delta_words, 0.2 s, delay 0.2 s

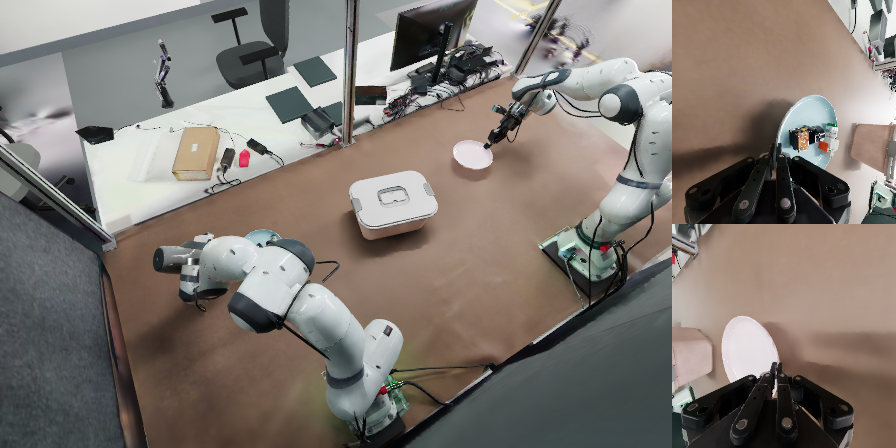R 727 1166 1138, -48 84 -27, 73 55 40, 3. L -365 1172 532, 44 83 35, 64 -56 52, 2. Camera 1243, 0 86 52, 100 0 0

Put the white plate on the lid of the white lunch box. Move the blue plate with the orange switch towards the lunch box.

R left 79 up 63 near 60 cw 1 close 3 L right 108 down 2 away 1 cw 2 close 2
